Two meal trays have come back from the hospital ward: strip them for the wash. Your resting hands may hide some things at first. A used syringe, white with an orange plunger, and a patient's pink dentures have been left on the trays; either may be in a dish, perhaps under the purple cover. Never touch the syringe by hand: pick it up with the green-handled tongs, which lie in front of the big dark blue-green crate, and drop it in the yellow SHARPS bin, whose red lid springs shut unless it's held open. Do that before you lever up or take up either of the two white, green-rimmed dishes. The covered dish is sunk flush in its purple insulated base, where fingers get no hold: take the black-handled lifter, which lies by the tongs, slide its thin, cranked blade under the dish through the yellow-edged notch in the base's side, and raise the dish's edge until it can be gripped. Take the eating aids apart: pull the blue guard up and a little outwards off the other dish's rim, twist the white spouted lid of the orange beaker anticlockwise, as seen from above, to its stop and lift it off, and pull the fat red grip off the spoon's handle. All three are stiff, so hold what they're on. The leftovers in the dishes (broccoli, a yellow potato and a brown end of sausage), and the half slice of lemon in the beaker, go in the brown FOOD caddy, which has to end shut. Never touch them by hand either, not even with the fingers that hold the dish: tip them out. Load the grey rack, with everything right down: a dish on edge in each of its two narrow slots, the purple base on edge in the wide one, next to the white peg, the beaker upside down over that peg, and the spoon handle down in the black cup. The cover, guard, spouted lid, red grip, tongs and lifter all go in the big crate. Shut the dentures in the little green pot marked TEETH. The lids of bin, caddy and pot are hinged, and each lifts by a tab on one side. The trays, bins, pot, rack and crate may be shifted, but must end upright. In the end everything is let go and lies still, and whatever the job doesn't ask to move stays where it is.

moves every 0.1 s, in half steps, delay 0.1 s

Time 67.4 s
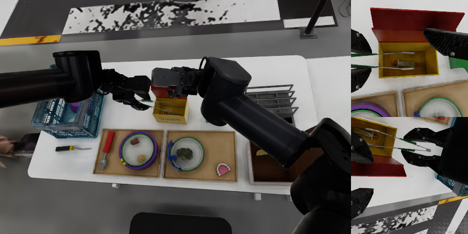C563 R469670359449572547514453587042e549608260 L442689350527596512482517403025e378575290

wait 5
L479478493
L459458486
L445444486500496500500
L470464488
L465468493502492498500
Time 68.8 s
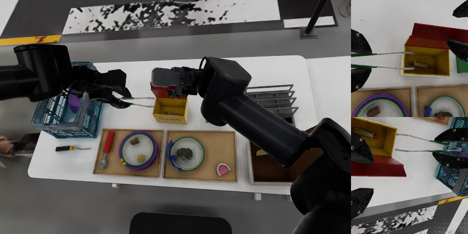C563 R469670359449572547514453587042e549608260 L427676348527595517494519402025e362566286

L457478508503478495500
R494504473514500498500 L465478507503478495500
R490508447528498496500 L453474511505470493500
R482522422530496496500 L432470520505462491500
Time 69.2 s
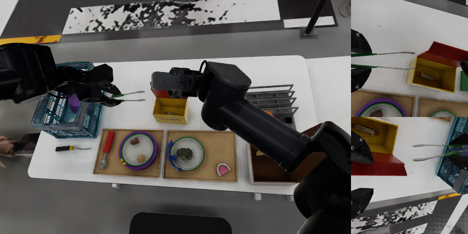C563 R469670358451569553514446583042e551609257 L417672350526593525513522403025e354564282

R482530422530498496500 L438468517505462491500
R483540426530498496500 L436470519507462491500
R484548432530496496500 L438472517507464491500
R485560442530498496500 L436476518505462493500
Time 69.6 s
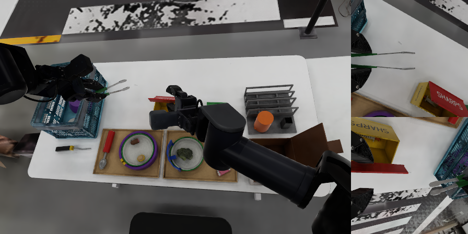C563 R467675345453555568511427567042e556613245 L403667354523591536540524412025e345564276

R489566451528498496500 L438478515505462493500
R491576465516498498500 L438482517507462491500
R497578478508500497500 L432486516507462491500
R516536469502504502460 L436488516505464491500
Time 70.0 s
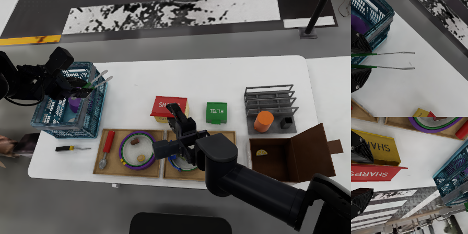C563 R466689338453543577508415553042e555619237 L388663358516587546567525430025e339565270

R531496449499506504460 L438488519505466493500
R526482460499504504468 L458492514503476495500
R518490473496512511488 L455494513503474493500
R526498482493520519500 L442494517505466491500
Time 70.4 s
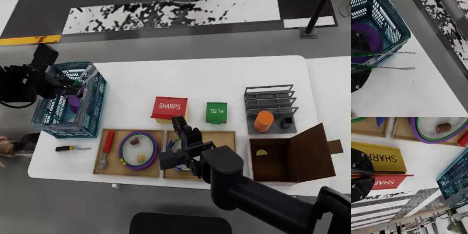C563 R471689330456543579515417554004e557619232 L378662361510586551580523445025e335567266

R528502484491524524500 L426496521507462493500
R532510485491526522500 L430498518507462493500
R530514487489528522497 L432500518507460491500
R531518489489528522497 L430502518505460491500
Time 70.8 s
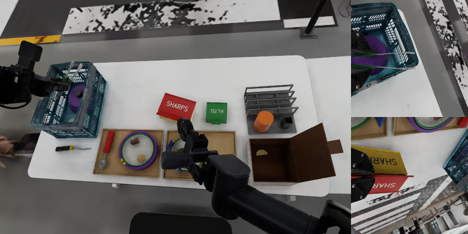C563 R476688328463541583535423553004e558620227 L366662364501583555592521467025e333569263

R533524489487528522497 L428502519505462493500
R537528489487528522497 L428500519507462493500
R539530488487530522496 L438516515505466493500
R541530488487530522496 L445532512503472493500
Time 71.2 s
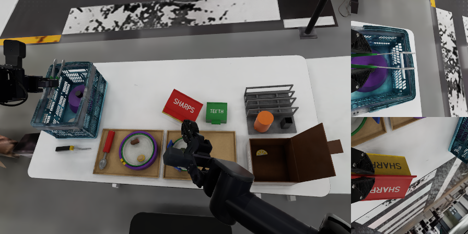C563 R482690327474540588560436548005e556623221 L350663368489581557599516497025e332572262

R539530488486526518496 L469554507501484496500
R537532489488522514495 L486568502502492500500
R530532487488520514495 L497576496
R529530488488520514495 L499578494
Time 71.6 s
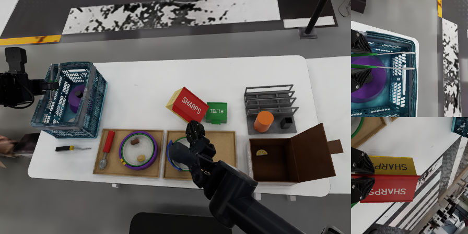C563 R487692327481542589574446541006e554625217 L346673369485580558599514505025e334577264

R529530488488520514495 L497578496
R527526488490518514495 L497580496
R517520489493512509495 L495554495
R523520491492516511495 L495548497
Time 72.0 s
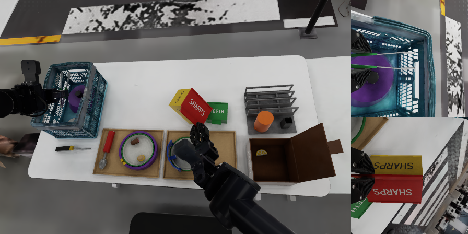C563 R491695325488545588583456534005e552627213 L346687369485581557599514505025e339583267

R529524490489524520495 L498554502
R537526489487530522496 L499562496
R541528488487530522496 L495556495
R541526488487530522496 L495530497500500500515
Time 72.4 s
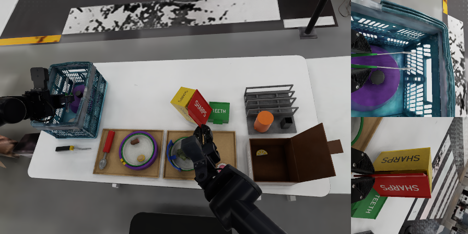C563 R495697324495549587593471522004e550628210 L346698369485580558599514505025e343589269

R543526488487530522497 L498510498500500500515
R539524490489528520497 L498498502500500500512
R533522489490524516497 L498498500500500500505
R527520490492520513497
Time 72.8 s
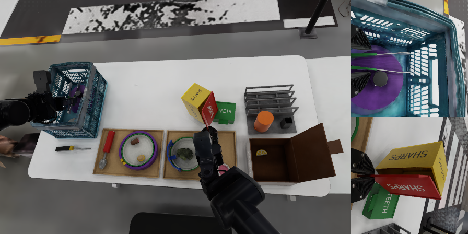C563 R502700323504555583599488503004e547630206 L346700369485581557599515505039e344591270

R517516491495512507497
R517516491495510507497
R517516491493512509497
R519516491493514509497
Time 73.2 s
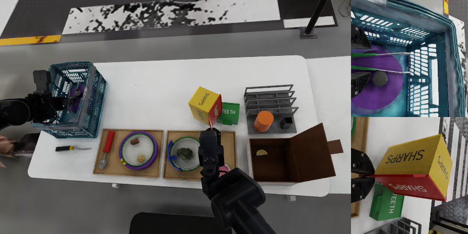C563 R504702323506557582600494497004e545631204 L346700369485581557599515505040e344591270

R521518491493514509497
R519518489493512507497
R516518487492508503497
R510518488494504501497
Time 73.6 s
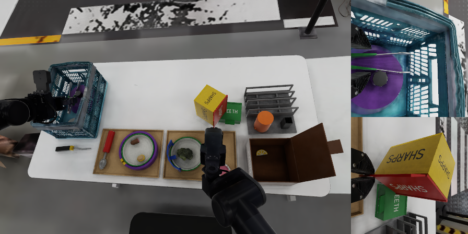C563 R507702323508559580599501489004e544632203 L346700369485581557599514505040e344591270

R506518489
R506518489
R506516489
R506516489
R506516489
R506516489
R506516489
R506516489
R506516489
R506516489
R506516489
R505504493493498497497
R506492499491496495497
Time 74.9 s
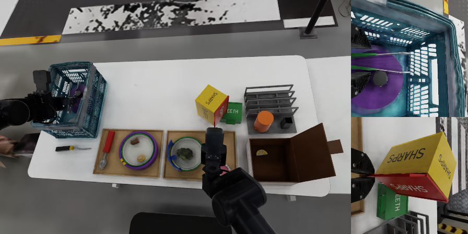C563 R507702323508560580599501489004e544632203 L346700369485581557599514505040e344591270

R503484506493492493497
R500478512495490491497
R493478519494486485497
R488476526495484481497
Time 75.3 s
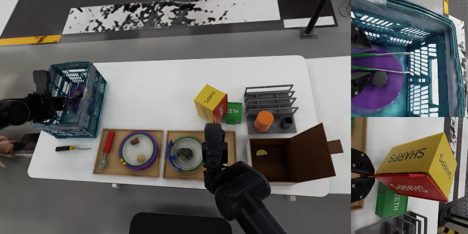C563 R508701323508565576600493495004e547630207 L346700369485581557599514505040e344591270

R484476531495480481497
R484476531495480481497
R485474533495480479497
R485474533495480479497
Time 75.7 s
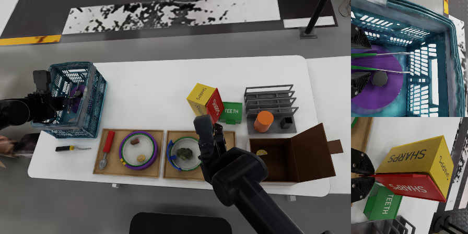C563 R506699326509569572597478509004e548629215 L346700369485581557599514505040e344591270

R487474532497480478497
R489476532497480478497
R486482526495480477497
R483484525493480477497
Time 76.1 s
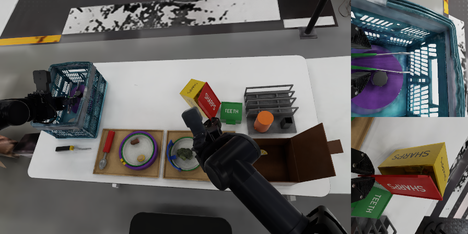C563 R505696331511570570590463523004e548628226 L346700369485581557599514505040e344591270

R483488523491478479497
R483490521491478479497
R484492516491480479497
R486496512491484483497
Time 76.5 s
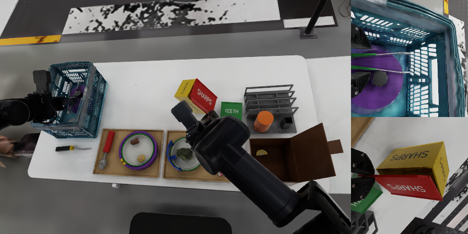C563 R503693335513572568579451538004e547626236 L346700369485581557599514505040e344591270

R487498510494486487497
R489498510494488487497
R490494512494486485497
R488492514494486485497
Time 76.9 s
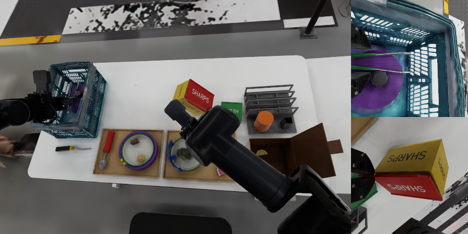C563 R502692337514574566569445547004e545624243 L346700369485581557599514505040e344591270

R489494510497492490497
R491498505
R492500501e505490509
R492500501e507490509
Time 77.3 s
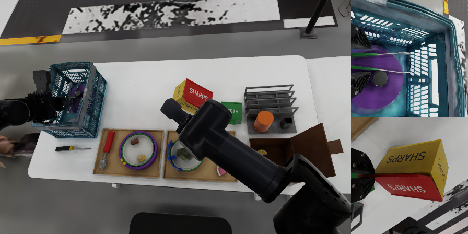C563 R501692339516574565563442551004e543622248 L346700369485581557599514505040e344591270

R494500503
R496500501
R496500501
R496500499
